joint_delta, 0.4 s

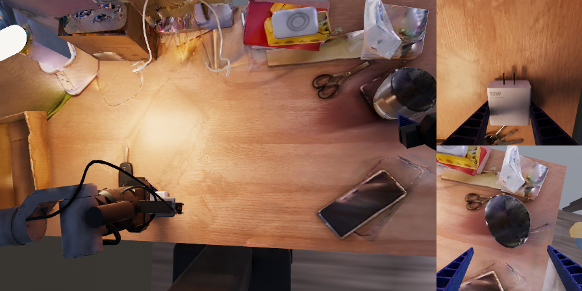R joints -9 -68 -12 -95 -74 75 -104, 411 -466 200, 48 14 -86, 28 -96 1, 103. L joints -41 50 -70 -122 44 75 98, 211 108 20, 0 -17 -99, -100 -1 0, 52. Camera 302 -195 849, 6 17 -98, 2 -99 -17

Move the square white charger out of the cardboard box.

R426551583582548461474500 L501499498504499497505516
